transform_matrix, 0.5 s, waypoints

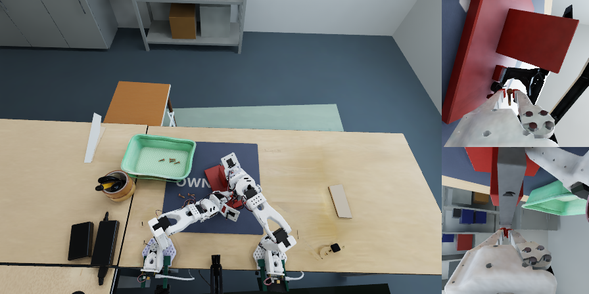R 247 -26 144, 75 45 -48, -53 85 -2, 0. L 190 -53 59, 54 -72 -44, 44 -20 87, 9. Camera -103 -3 871, 52 -1 -85, 2 -100 2
right matrix: -0.394 -0.526 0.754 0.247 -0.268 0.850 0.453 -0.026 -0.879 -0.023 -0.476 0.144; gripper: 0.000
left matrix: 0.714 0.443 0.541 0.190 0.667 -0.197 -0.719 -0.053 -0.212 0.874 -0.436 0.059; gripper: 0.009

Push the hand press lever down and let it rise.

right matrix: -0.471 -0.518 0.714 0.234 -0.310 0.855 0.416 -0.033 -0.826 -0.025 -0.563 0.172
left matrix: 0.714 0.444 0.541 0.190 0.667 -0.198 -0.718 -0.053 -0.212 0.874 -0.437 0.059; gripper: 0.000
